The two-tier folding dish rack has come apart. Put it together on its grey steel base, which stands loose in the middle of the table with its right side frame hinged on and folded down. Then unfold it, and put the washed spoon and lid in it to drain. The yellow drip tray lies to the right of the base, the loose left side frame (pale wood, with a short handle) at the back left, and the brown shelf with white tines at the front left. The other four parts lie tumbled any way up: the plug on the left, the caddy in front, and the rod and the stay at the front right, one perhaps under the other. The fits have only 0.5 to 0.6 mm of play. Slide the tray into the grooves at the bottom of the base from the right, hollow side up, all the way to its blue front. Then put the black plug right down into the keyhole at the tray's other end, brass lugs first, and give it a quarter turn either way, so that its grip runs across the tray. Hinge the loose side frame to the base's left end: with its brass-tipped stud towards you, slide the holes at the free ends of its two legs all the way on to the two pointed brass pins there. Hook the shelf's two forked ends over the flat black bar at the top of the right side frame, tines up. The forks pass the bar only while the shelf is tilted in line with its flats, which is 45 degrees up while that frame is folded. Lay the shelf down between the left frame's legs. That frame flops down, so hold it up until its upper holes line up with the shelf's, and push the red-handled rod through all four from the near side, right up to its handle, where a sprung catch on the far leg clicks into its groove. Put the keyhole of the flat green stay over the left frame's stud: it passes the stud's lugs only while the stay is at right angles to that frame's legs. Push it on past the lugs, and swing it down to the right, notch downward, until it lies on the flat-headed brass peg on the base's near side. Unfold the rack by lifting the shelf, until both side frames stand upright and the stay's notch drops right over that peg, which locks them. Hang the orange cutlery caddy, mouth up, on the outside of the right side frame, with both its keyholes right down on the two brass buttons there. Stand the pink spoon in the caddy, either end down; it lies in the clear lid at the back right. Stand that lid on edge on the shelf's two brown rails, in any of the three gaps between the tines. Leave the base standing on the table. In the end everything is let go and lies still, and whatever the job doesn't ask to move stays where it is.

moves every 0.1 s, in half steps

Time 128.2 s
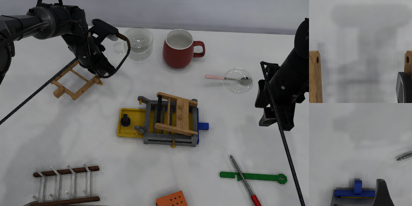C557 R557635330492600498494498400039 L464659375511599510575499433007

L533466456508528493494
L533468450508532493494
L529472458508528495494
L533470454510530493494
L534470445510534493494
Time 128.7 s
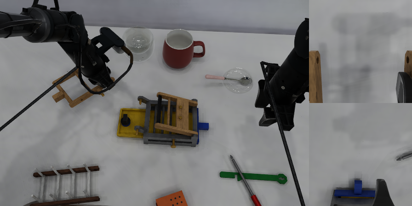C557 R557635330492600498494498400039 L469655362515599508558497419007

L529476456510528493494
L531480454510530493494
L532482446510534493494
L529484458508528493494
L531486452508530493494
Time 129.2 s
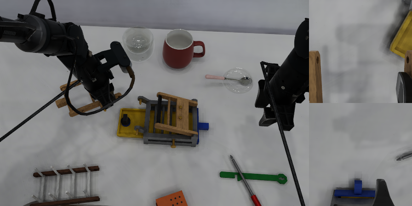C557 R557635330492600498494498400039 L474652349520598505536497407007

L532490446508532493494
L527492456508526495494
L529496452508530495494
L530500446508532493494
L525500456508528495494
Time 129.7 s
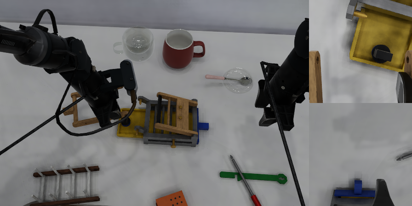C557 R557635330492600498494498400039 L479652336524597500513497401007

L529502452508528495494
L528502448508528495494
L525502454508526495494
L521508462506522496494
L518510471506518496494
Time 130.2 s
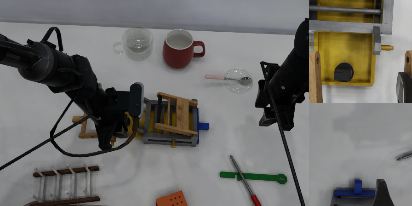C557 R557635330492600498494498400039 L483654325526597497493498400007

L515508483506512496494
L509516491504506498494
L506522500
L502526500
L502526500
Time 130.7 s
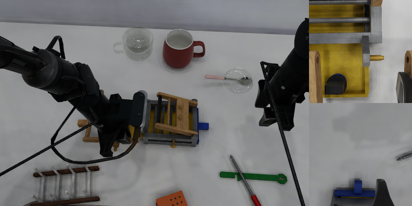C557 R557635330492600498494498400039 L484657323527596497488500401007

L500522506
L499520510
L499514510
L499510518
L500506524
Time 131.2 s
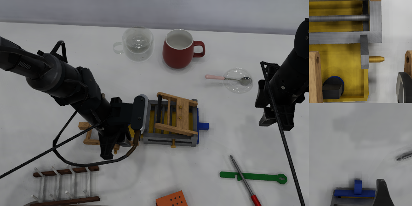C557 R557635330492600498494498400039 L484659323527596496487500401007

L502504522
L499504516
L497506510
L497506508
L499506508
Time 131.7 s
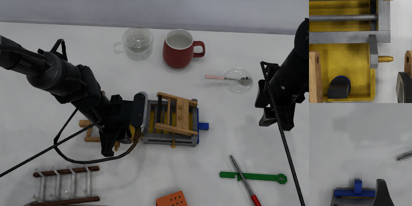C557 R557635330492600498494498400039 L484659325527596497488501401007

L499504508
L498502506
L498502506
L498502504
hold
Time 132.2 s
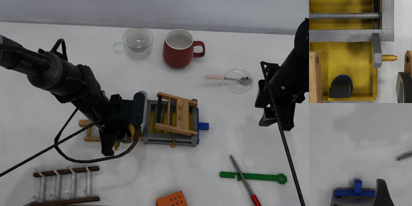C557 R557635330492600498494498400039 L484660325527596498489501401007

hold
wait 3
L500500502498500500494
L502498504
L502498504
L502498502
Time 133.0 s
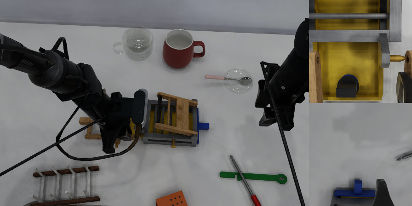C557 R557635330492600498494498400039 L484660327527596499489502401007

L500500500
L500500498494500500494
L502500498494500500494
L502498500
hold
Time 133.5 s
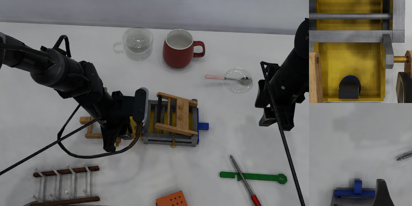C557 R557635330492600498494498400039 L485660328526596497489500401007

L500498502
L500498504
L500498504
L500498504
L500498504
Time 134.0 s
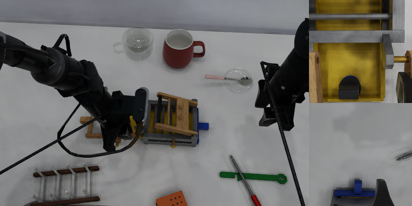C557 R557635330492600498494498400039 L485660328526596496489499401007

L500498504
L500498504
hold
hold
L500500504
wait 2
L502498502504502498494
L506496502
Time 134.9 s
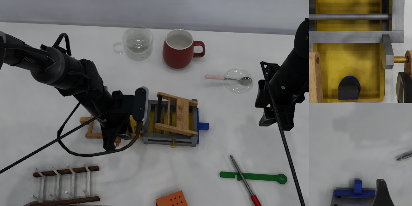C557 R557635330492600498494498400039 L485660328527596496489499401007

L506496502506502498494
L506496502506502498494
L504494502
L504492500
L502494502
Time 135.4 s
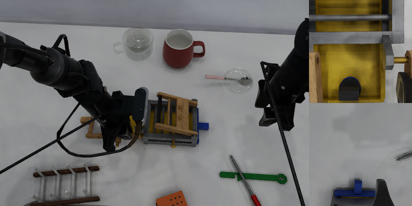C557 R557635330492600498494498400039 L485660328527596496488499401007

L498496504
L500496504
L500496502
L502496502
L502496502
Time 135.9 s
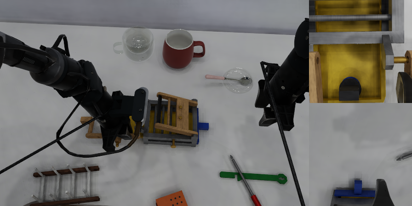C557 R557635330492600498494498400039 L485660328527596496488500401007

L502496502
L502496502
L502496502
L502496502
L500494502
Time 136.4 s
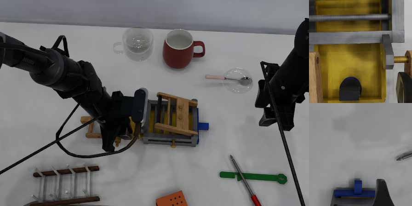C557 R557635330492600498494498400039 L485660328528596497487501401007

L500494504
L500496502
hold
hold
hold
L500500504496498500494
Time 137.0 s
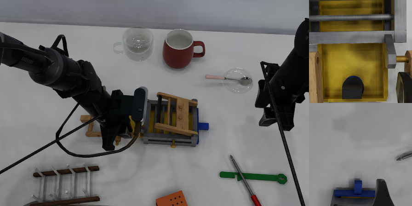C557 R557635330492600498494498400039 L485660328528596498488502401007

L501500510
L501500514
L501500518
L500500522500500502494
L502500524
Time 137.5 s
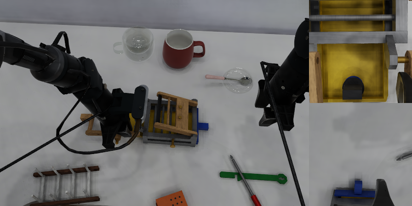C557 R557635330492600498494498400039 L484660329527596496487500401007

L503500520
L503500518
L505500516500494500494
L505500516500494498494
L505500516500492498494
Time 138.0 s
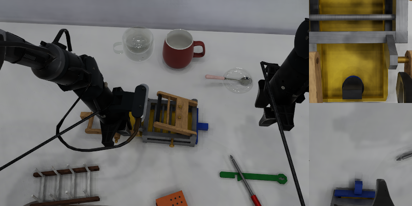C557 R557635330492600498494498400039 L484660330526597496486499401007

L505500516500494498494
L505500514500494498494
L505500514502494500494
L505500514502494500494
L505500514502494500494
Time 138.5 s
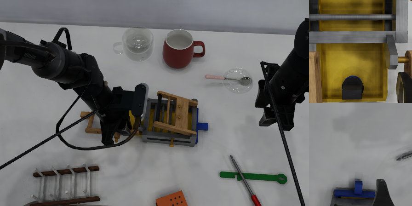C557 R557635330492600498494498400039 L484660330526596494486498401007

L505500514502492500494
L505500512504494498494
L505500512504494498494
L505500512504494500494
L505500512504494500494
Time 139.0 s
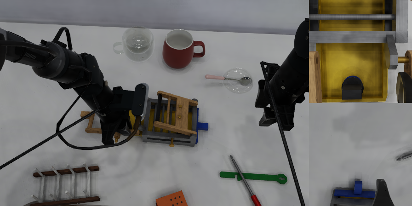C557 R557635330492600498494498400039 L484660330526596494486498401007

L505500512504494500494
L503500512502494500494
L503500512502494500494
L503500510502494500494
L503500508
L501500508
